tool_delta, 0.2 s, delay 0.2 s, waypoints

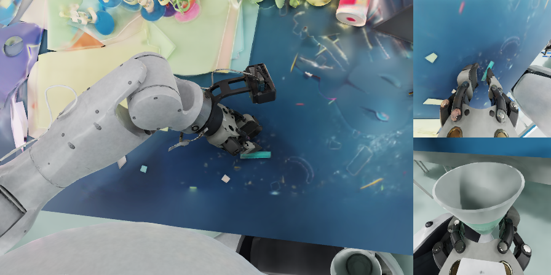R -41 976 -96, -42 21 88, 91 8 41, 80. L -204 842 128, 40 89 -21, 39 -38 -84, 16. Camera 861, -32 93 16, 94 33 0

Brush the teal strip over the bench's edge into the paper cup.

R508460547510499498498 L499500503500501501499
